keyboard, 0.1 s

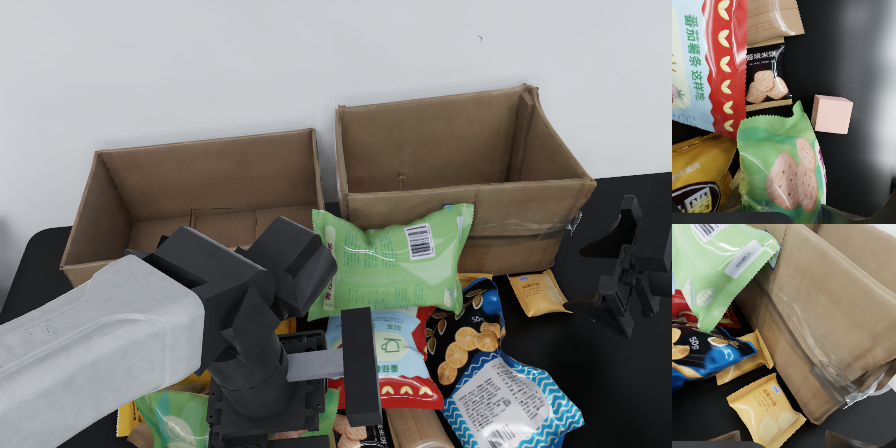R 277 560 420, -74 44 51, 44 -26 86, 74. L -113 530 229, 12 99 6, 3 5 -100, 63. Camera 623, -3 73 68, 100 4 0

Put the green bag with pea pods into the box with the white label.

R> a2 w1 q2 x1 L> x5
